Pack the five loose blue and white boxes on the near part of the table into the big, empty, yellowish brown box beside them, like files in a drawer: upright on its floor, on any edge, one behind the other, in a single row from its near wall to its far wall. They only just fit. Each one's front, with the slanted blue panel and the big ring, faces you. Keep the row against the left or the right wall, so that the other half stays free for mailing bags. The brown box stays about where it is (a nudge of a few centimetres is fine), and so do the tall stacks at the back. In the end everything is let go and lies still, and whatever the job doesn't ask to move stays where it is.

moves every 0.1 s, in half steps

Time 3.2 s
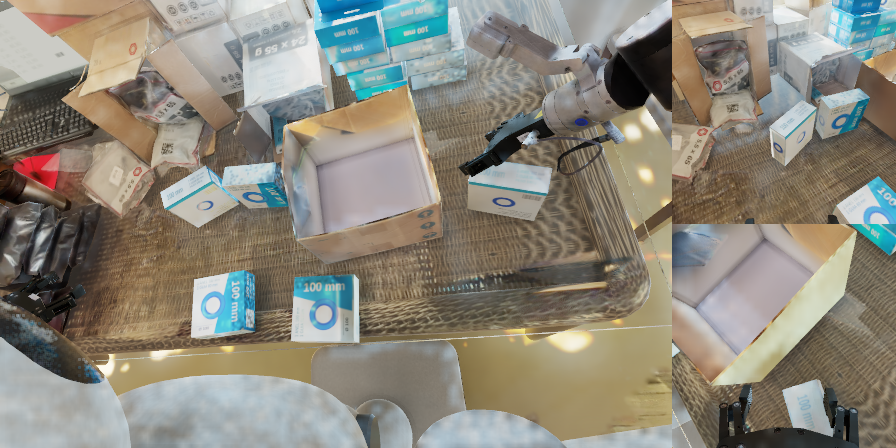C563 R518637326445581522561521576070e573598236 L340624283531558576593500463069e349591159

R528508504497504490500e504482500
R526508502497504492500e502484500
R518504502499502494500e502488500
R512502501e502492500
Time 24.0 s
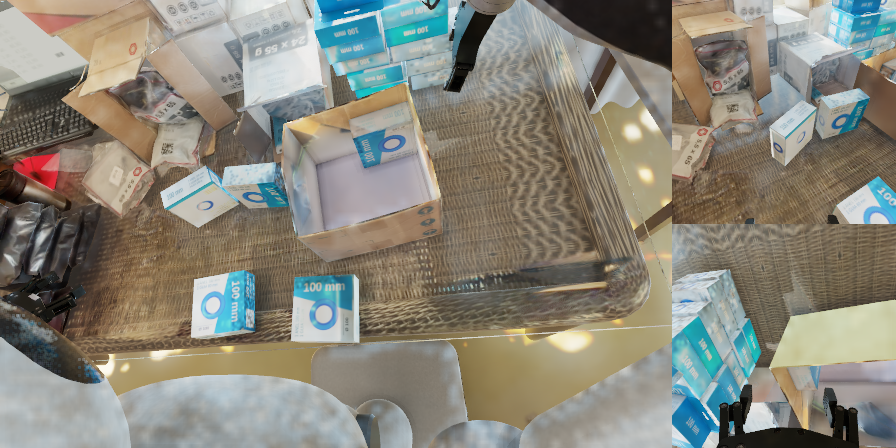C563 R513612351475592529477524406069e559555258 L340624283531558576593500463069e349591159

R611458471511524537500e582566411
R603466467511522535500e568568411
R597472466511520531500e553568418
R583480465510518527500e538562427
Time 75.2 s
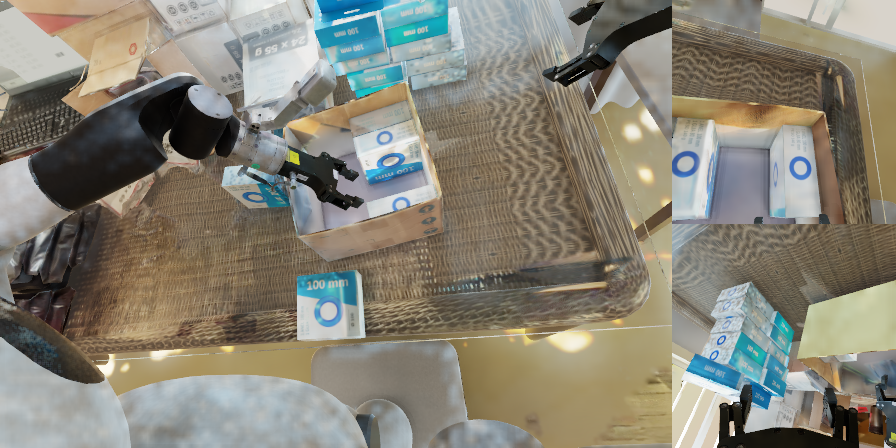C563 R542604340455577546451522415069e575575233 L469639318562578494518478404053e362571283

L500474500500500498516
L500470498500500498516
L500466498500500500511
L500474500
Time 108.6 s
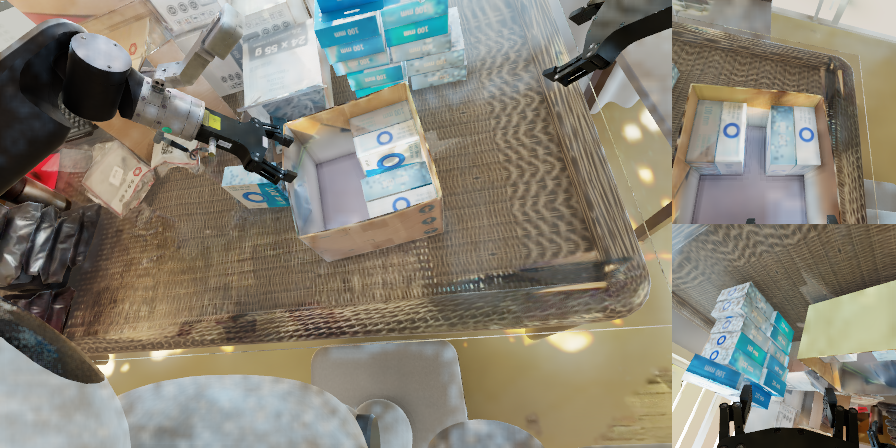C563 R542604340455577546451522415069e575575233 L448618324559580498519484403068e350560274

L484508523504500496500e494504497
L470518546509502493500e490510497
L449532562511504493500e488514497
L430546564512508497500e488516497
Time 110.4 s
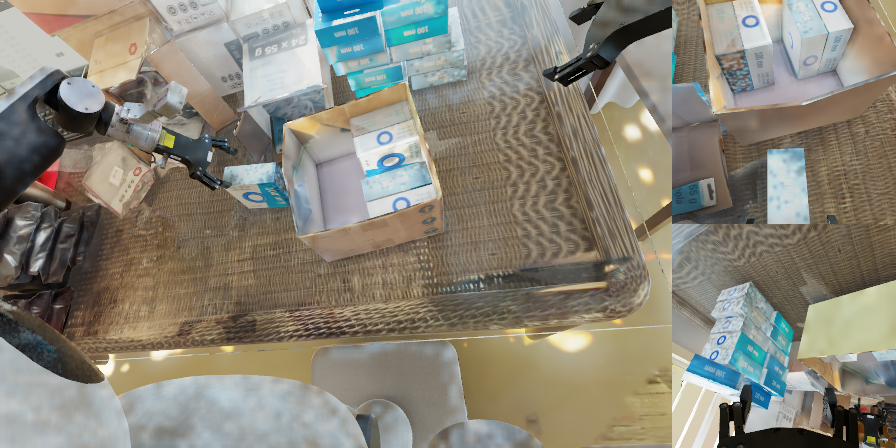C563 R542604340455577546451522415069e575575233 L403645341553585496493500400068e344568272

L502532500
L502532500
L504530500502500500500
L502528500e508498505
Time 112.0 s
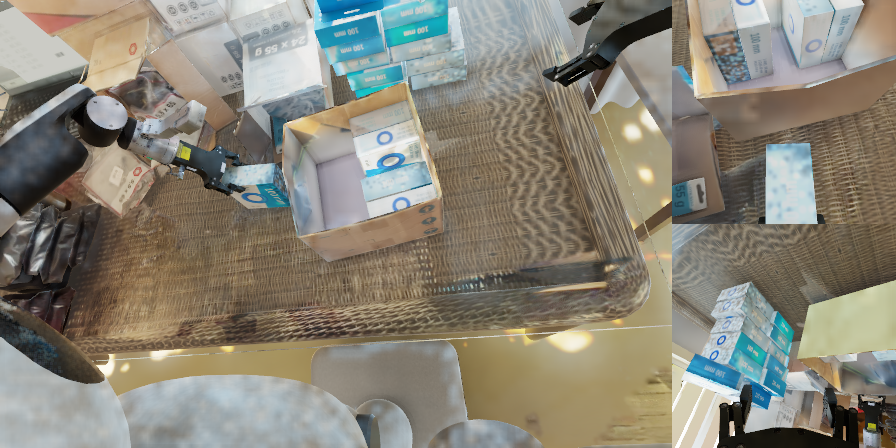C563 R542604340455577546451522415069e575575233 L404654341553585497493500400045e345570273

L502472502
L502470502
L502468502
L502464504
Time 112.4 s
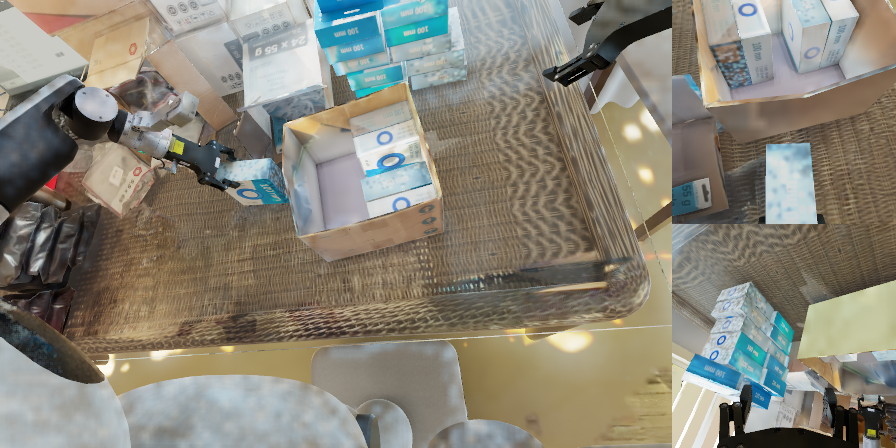C563 R542604340455577546451522415069e575575233 L404649341553585497493500400045e345567273

L502472502
L502484502
L502492500
L502494500
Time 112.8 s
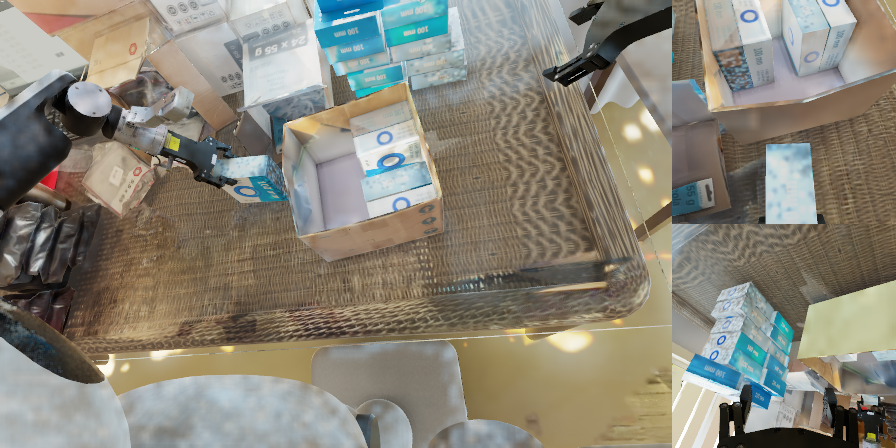C563 R542604340455577546451522415069e575575233 L404646341553585497493501400045e345566272

L502494500
L502496502
L502496502
L502496502
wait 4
L499458508504492494490e484486481
L494364518515472483490e447464437
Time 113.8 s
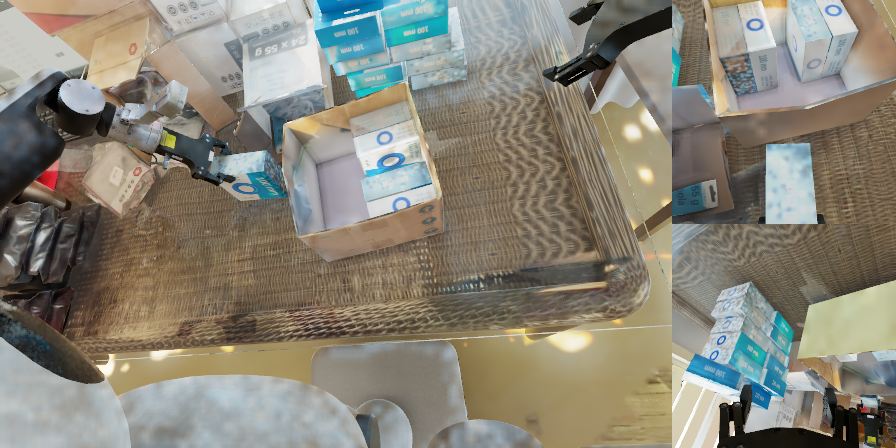C563 R542604340455577546451522415069e575575233 L404640342555583501499502400045e342565269

L491288515526460472490e421456397
L490310501526470476490e434470404
L495408494513488489490e470488451
L498480496
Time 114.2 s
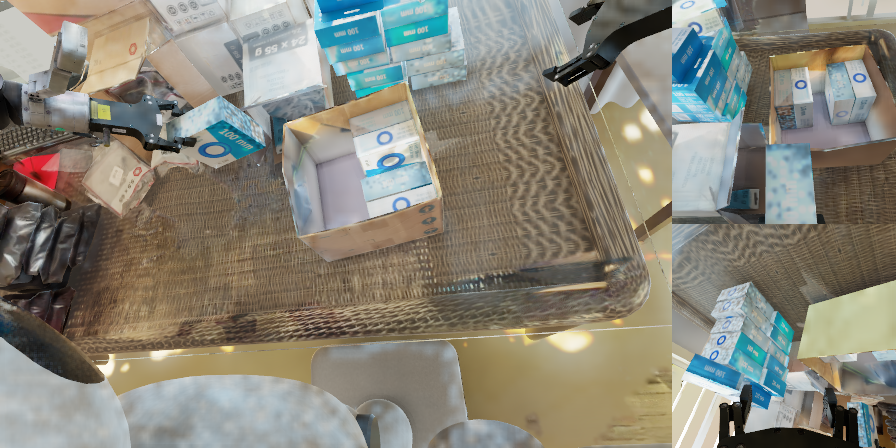C563 R542604340455577546451522415069e575575233 L403612343563574521517514402045e333559256

hold
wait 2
L512498505e504496504
L545486514502498500490e518488520
L592472524506496501490e537474535
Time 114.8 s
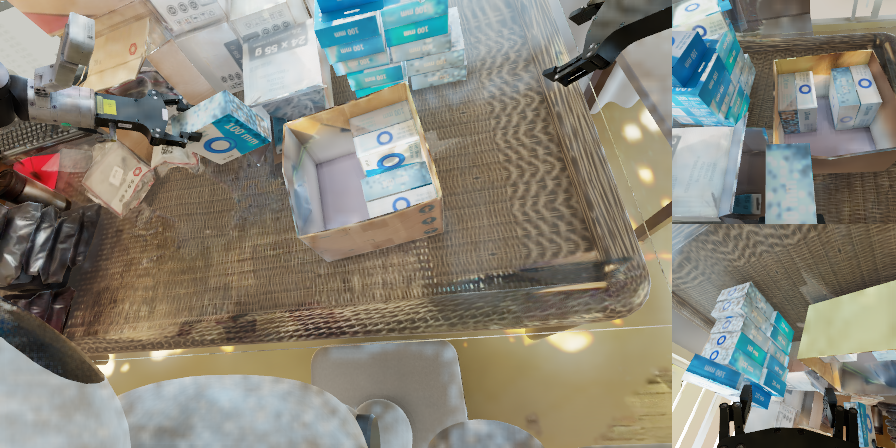C563 R542604340455577546451522415069e575575233 L409610345563574524519515403045e335557258

L634464524506496503490e556464549
L661468514505496506490e577456559
L677480497503496510490e593452560
L679496473503498516490e606452557
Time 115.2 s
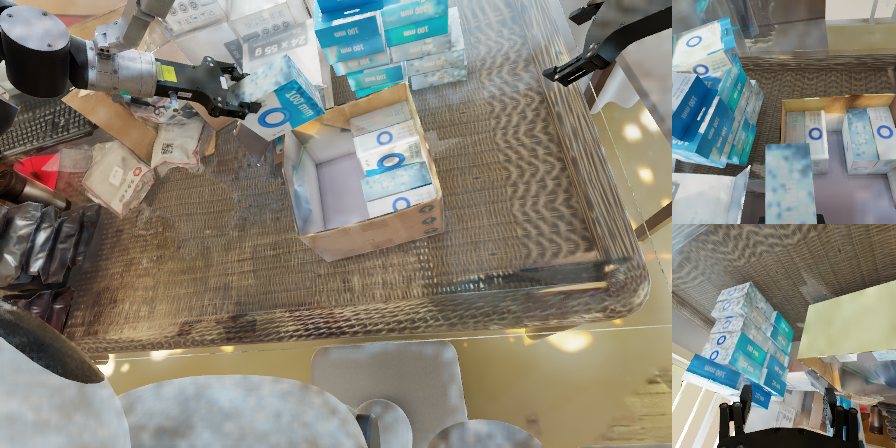C563 R542604340455577546451522415069e575575233 L440605348558576529524518405045e350549269

L669512452502500522490e612458550
L648526434502502526490e613464538
L623536428502504526490e606470527
L594538430502504526490e595478518
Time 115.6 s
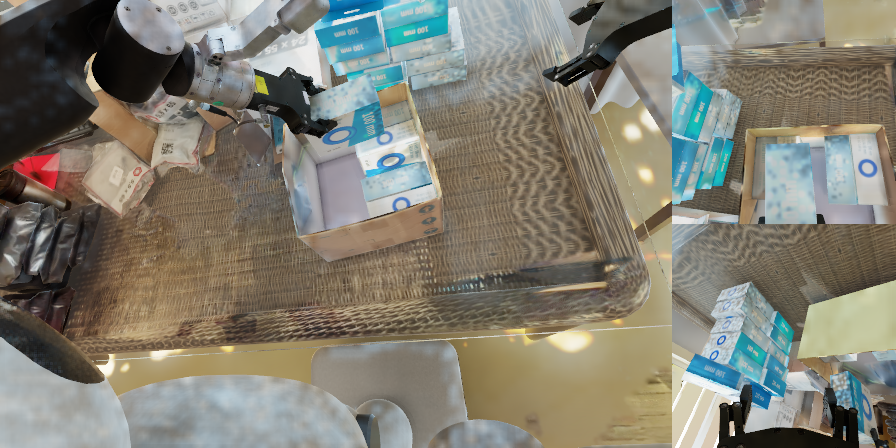C563 R542604340455577546451522415069e575575233 L467610336544585530522523405045e371543276

L563532441504504522490e573484510
L537520461503504514490e546492504
L515508483501502506490e520496502
L506500499
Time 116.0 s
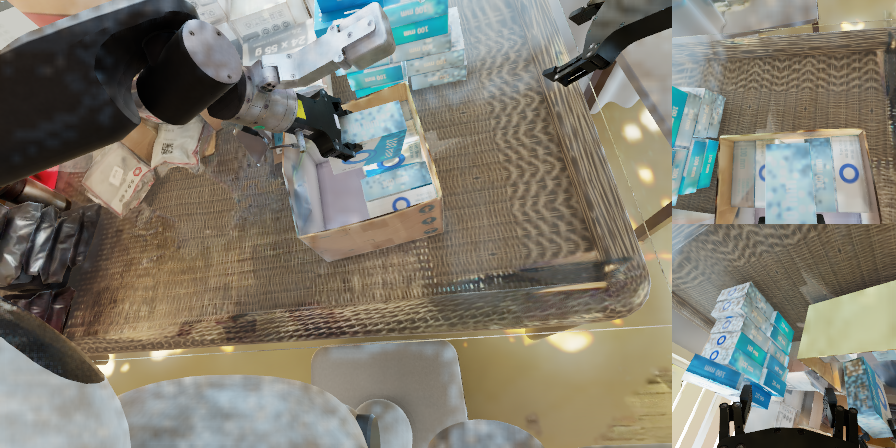C563 R542604340455577546451522415069e575575233 L473614329537588531518526405045e380541277

hold
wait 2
L510506505
L519512508500502500490
L523518508
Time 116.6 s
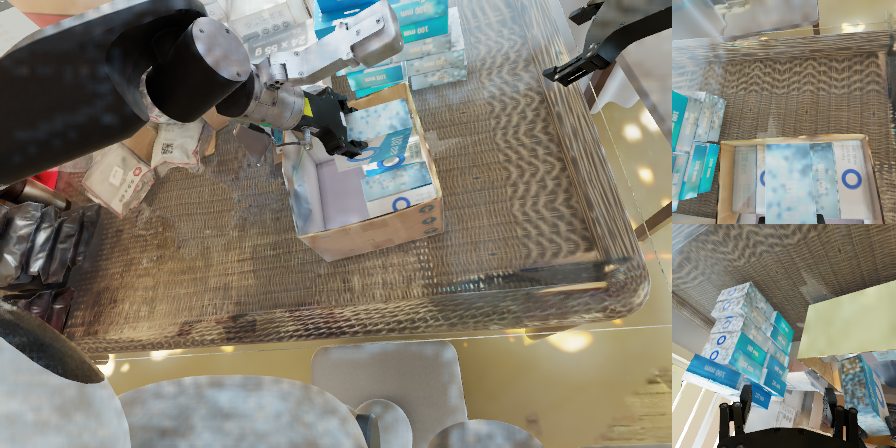C563 R542604340455577546451522415069e575575233 L476615330537588531518526405045e382541278

L523520508498502500490
L516516505
L506522503
L502528502e504504502
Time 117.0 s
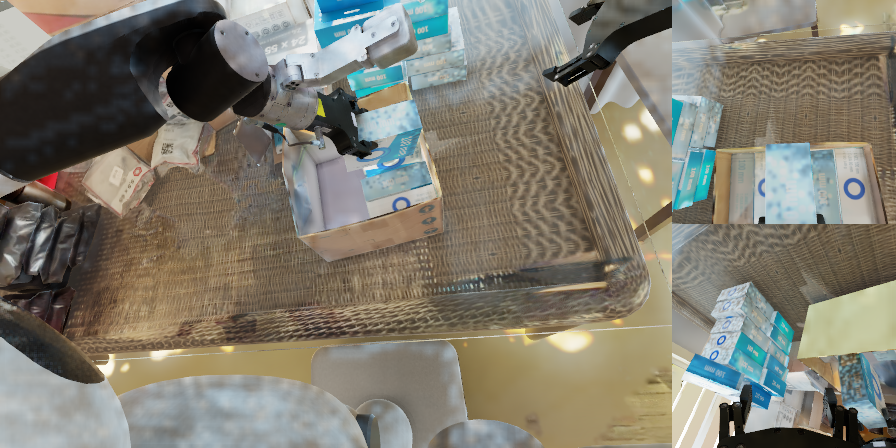C563 R542604340455577546451522415069e575575233 L478618331538588530517525405045e384543279

L500536500e504506504
L498528498
L501516490
L504506480
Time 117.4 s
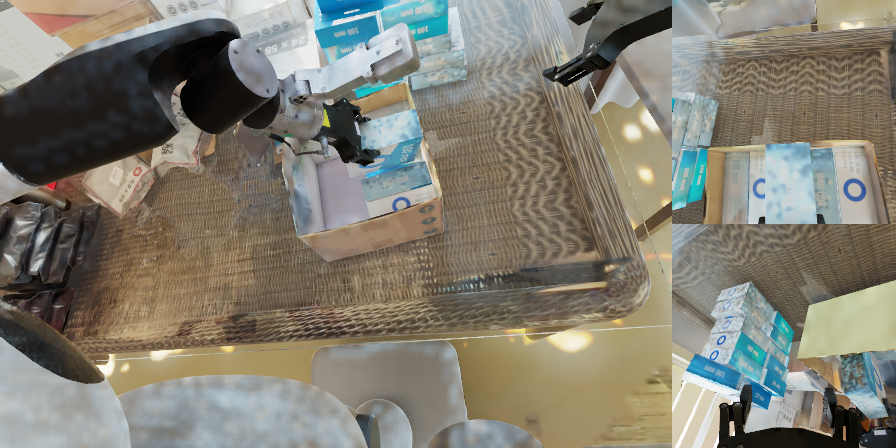C563 R542604340455577546451522415069e575575233 L479623330537588530517525405045e385544280

L504502480
L501500484
L498500500490500497490
L497502512478500494490
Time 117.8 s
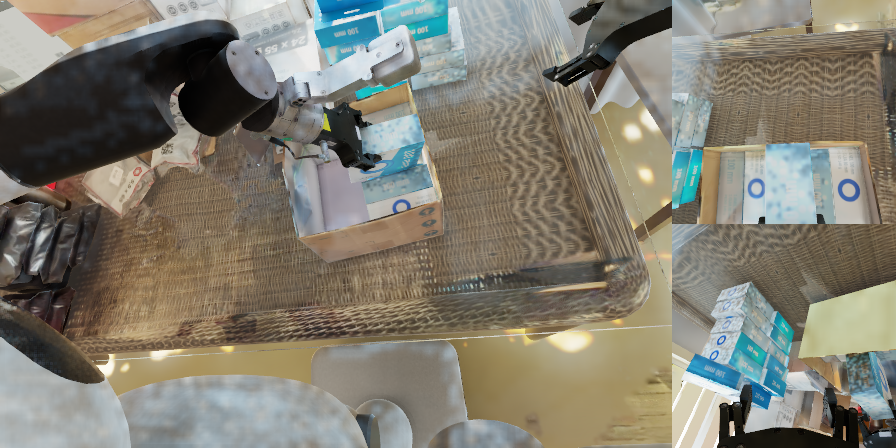C563 R542604340455577546451522415069e575575233 L479622329538589526517521404045e385544280

L496504524474500494490
L496506526476500496490
L496508526476500496490
L496510528476500496490
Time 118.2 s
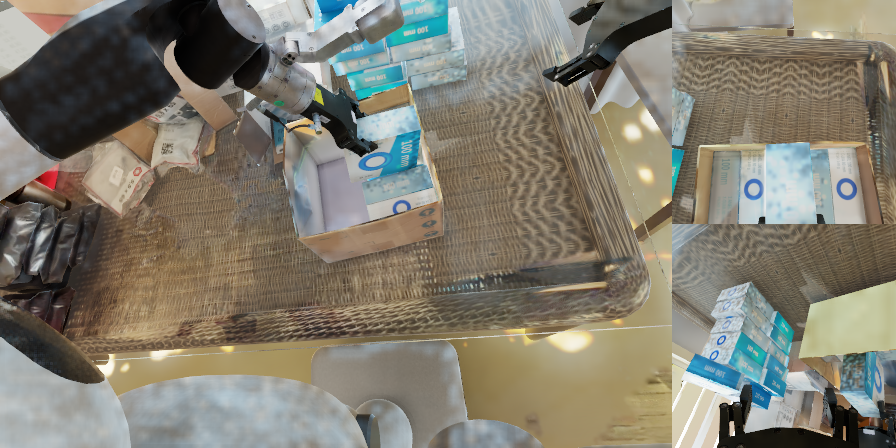C563 R542604340455577546451522415069e575575233 L478622334542590510517503401045e388547282

L498522518486498499490
L499532508
L500534500
L500534500
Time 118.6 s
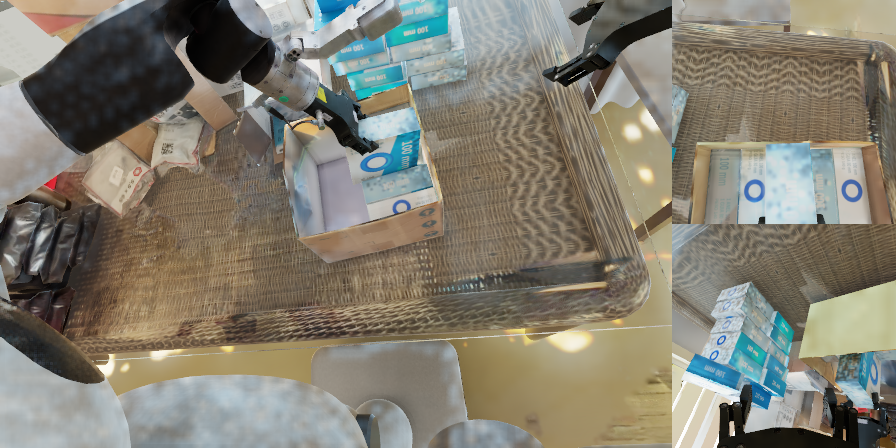C563 R542604340455577546451522415069e575575233 L478627336542591507518499402045e390551284

L500528500e491526511
L500528498500502496490e483530513
L502530498501500492490
L500534498501500494490
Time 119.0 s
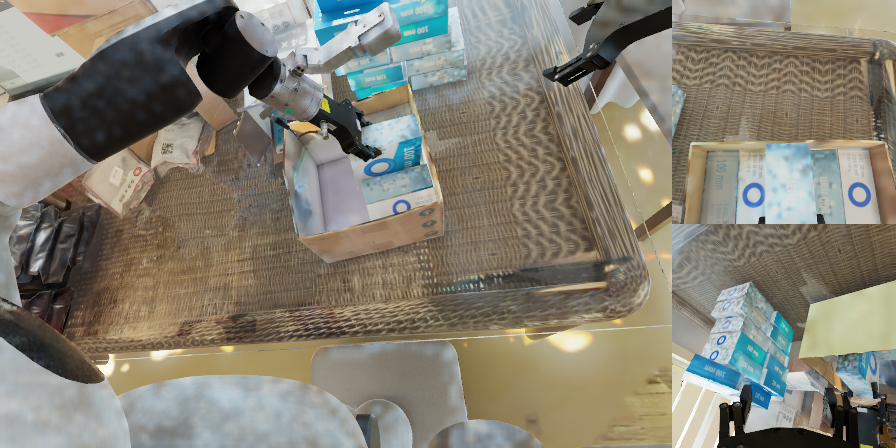C563 R542604340455577546451522415069e575575233 L478633336544589508517500402045e387556286

L502532498499500494490
L502532498499500492490
L500534500501500492490
L500534498501500492490
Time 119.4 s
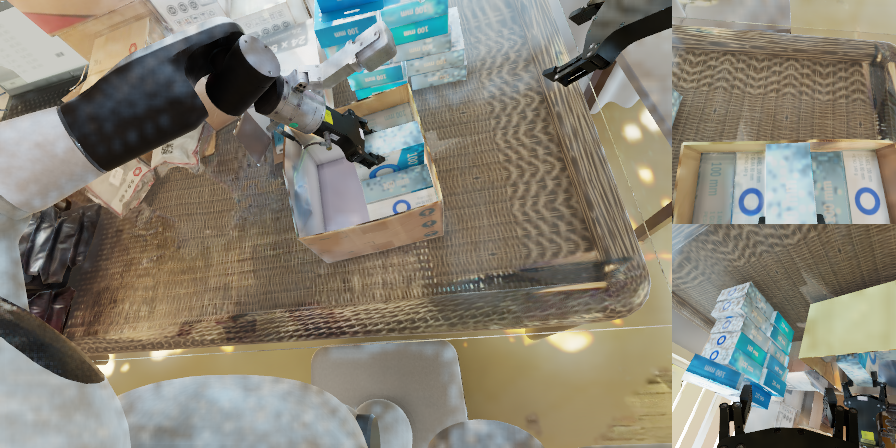C563 R542604340455577546451522415069e575575233 L478638336548587508517500402045e385559287

L500532498501500492490
L500522498
L500522498e492528505
L502526500500500498490e493532507
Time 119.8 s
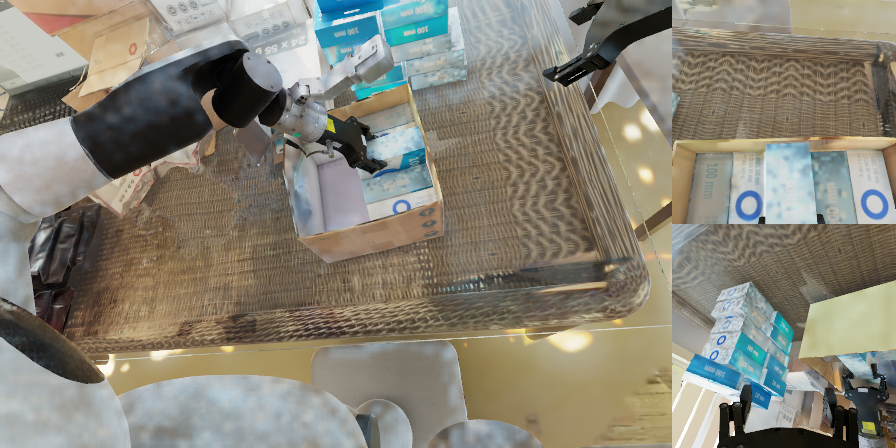C563 R542604340455577546451522415069e575575233 L479643336551585509517500401045e383564288

L504532500499500494490
L502528502
L500524500
L500518500
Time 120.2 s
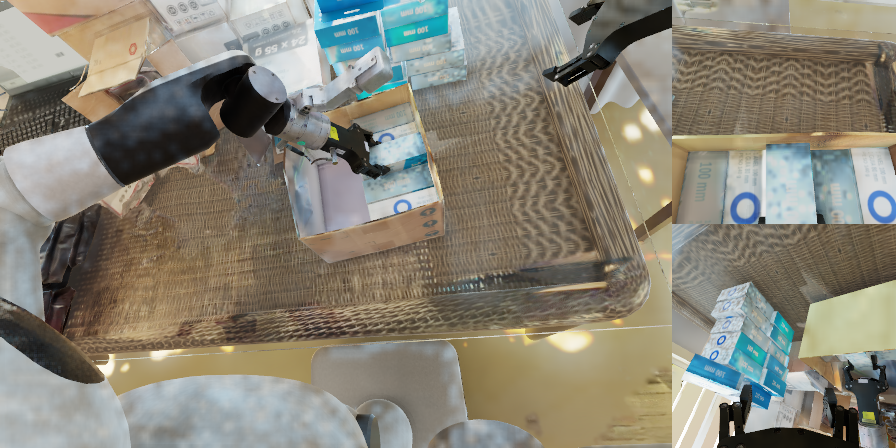C563 R542604340455577546451522415069e575575233 L479648336553584509517499401045e382568289

L500510500500500500525
L500506500500500500525
L500504498500500500521
L500504498500500500506
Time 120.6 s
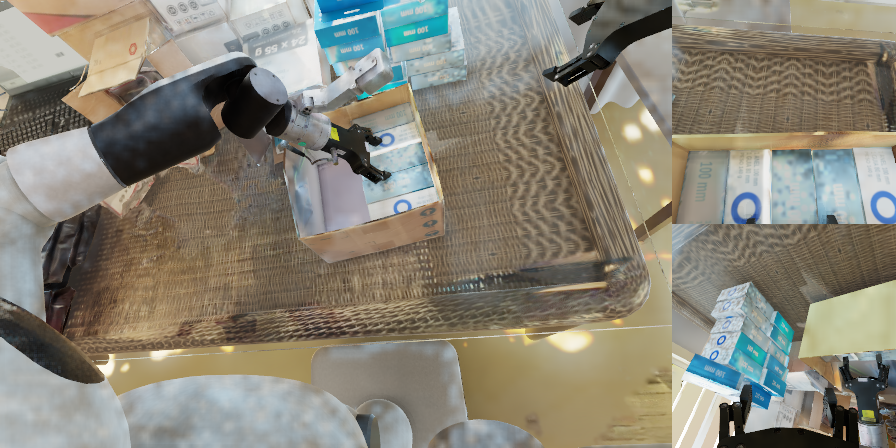C563 R542604340455577546451522415069e575575233 L479648337553584509517500402068e382568289

L500504498
L498504498
hold
L498490500
L500478500
L500468500
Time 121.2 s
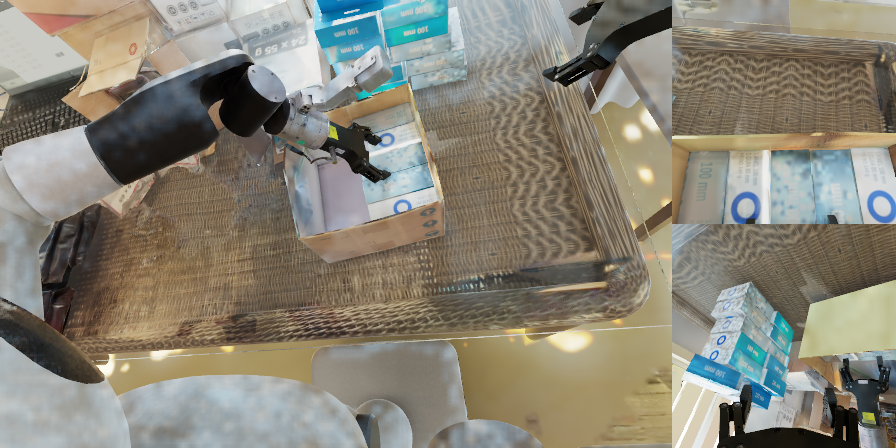C563 R542604340455577546451522415069e575575233 L479646336553584509517499401068e382567288

L500466500
L500466500
L500478502
L492482499
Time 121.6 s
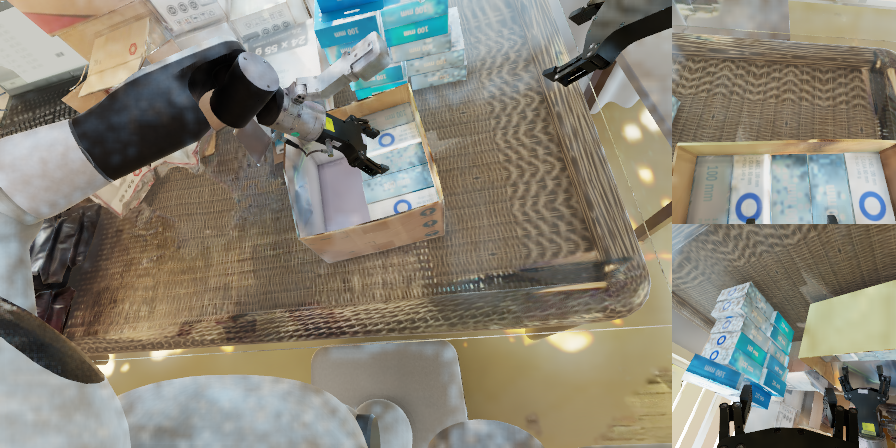C563 R542604340455577546451522415069e575575233 L479641336553584509517500401068e381565288

L484480497
L480474498
L484478499
L488476499
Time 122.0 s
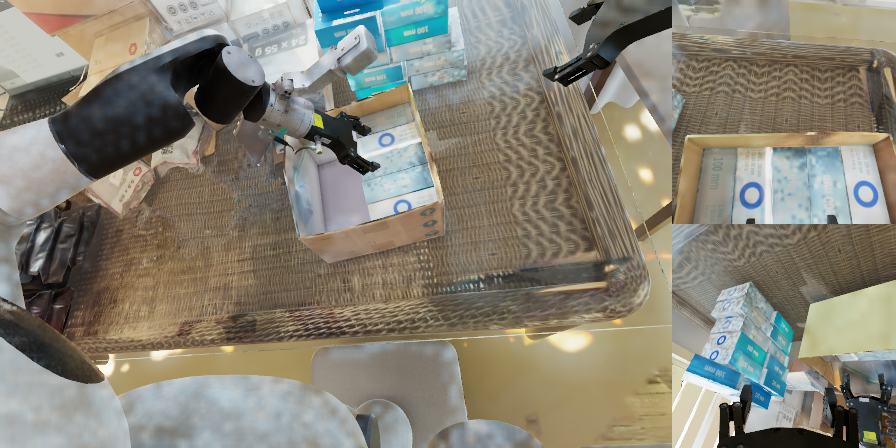C563 R542604340455577546451522415069e575575233 L476637336553584509517500401068e378562287

L490472497
L492468499e488492495
L490470499e488492495
L490470499
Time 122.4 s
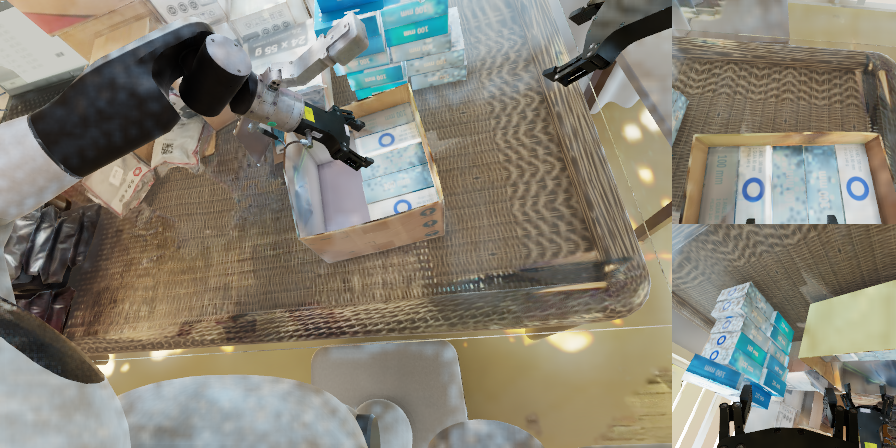C563 R542604340455577546451522415069e575575233 L474632335553584509517499401068e376560286

L490468499
L492468499
L494480499
L494480499
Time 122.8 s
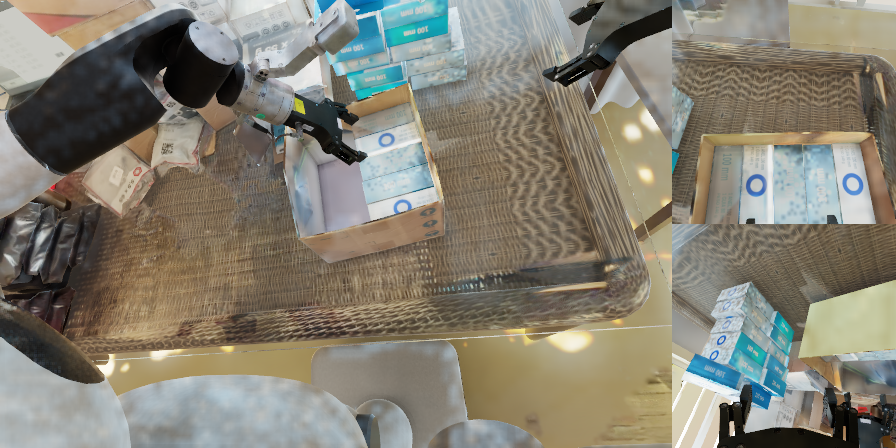C563 R542604340455577546451522415069e575575233 L473627335553584509517500401068e374558284

L492474497
L490468497
L490468497
L490468499
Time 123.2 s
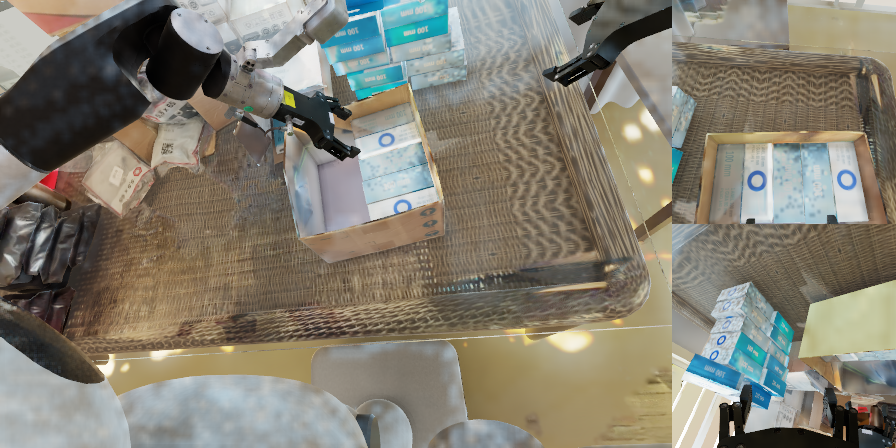C563 R542604340455577546451522415069e575575233 L471622335553584509517499401068e373555283

L490468499
L490468499
L494480499
L498490500
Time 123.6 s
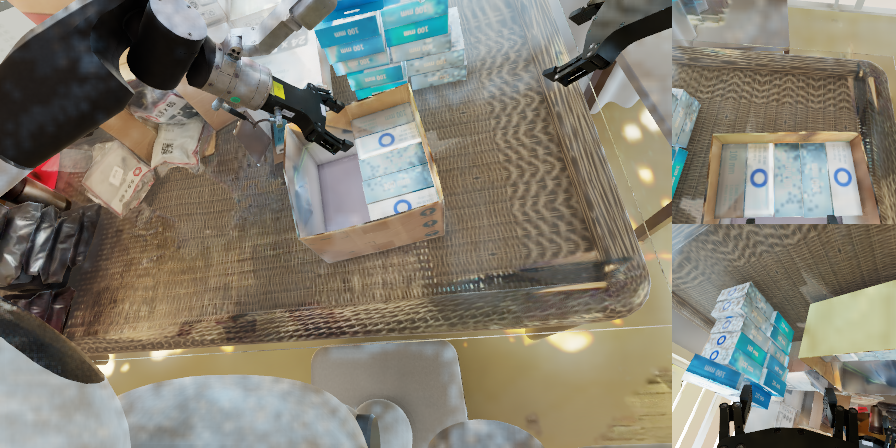C563 R542604340455577546451522415069e575575233 L469618335553584509517500401068e372553282

hold
hold
hold
hold
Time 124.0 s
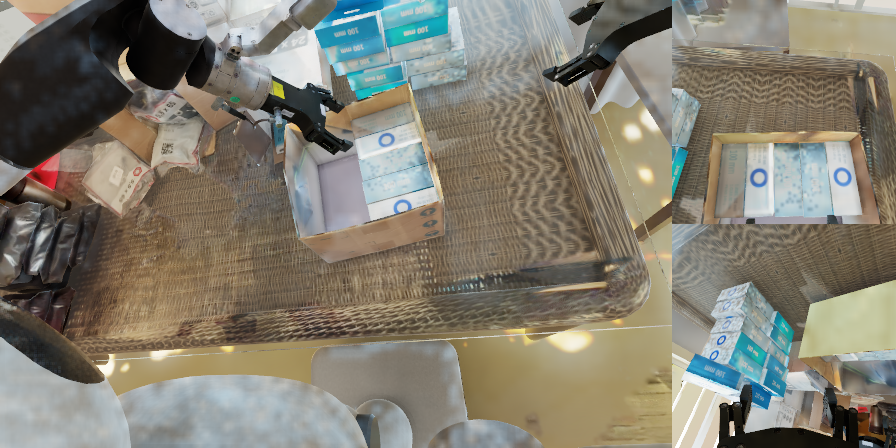C563 R542604340455577546451522415069e575575233 L469617335553584509517500402068e372553282

hold
hold
hold
hold
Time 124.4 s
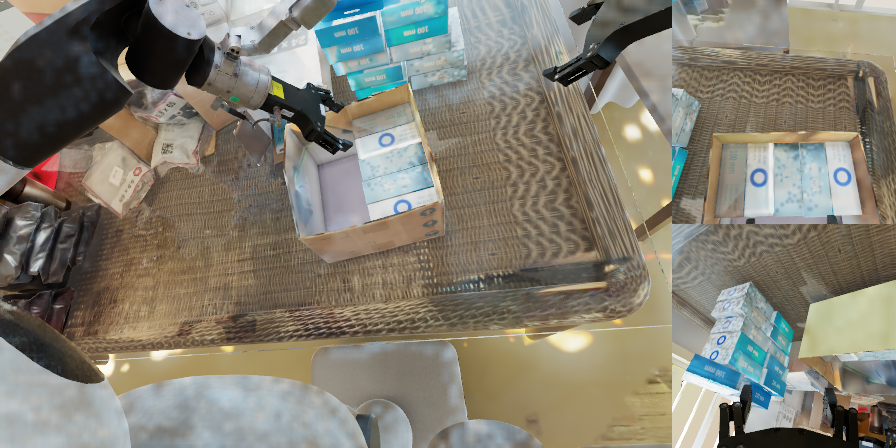C563 R542604340455577546451522415069e575575233 L469617335553584509517500402068e372553282

hold
hold
hold
hold
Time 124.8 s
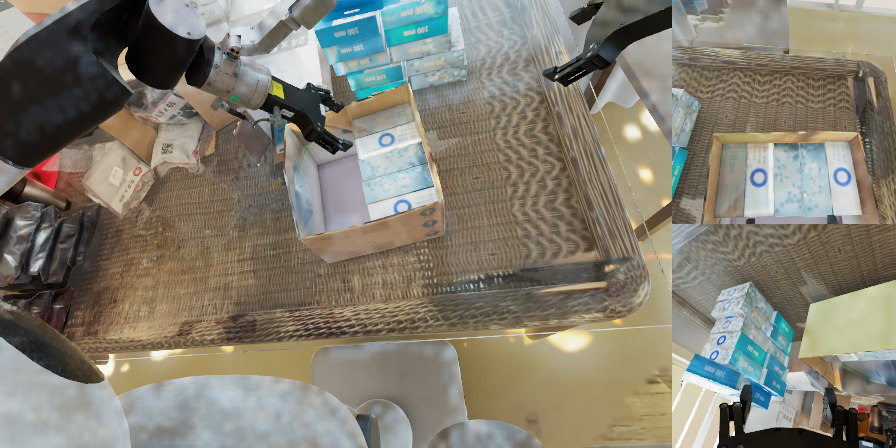C563 R542604340455577546451522415069e575575233 L469617335553584509517500402068e372553282

done
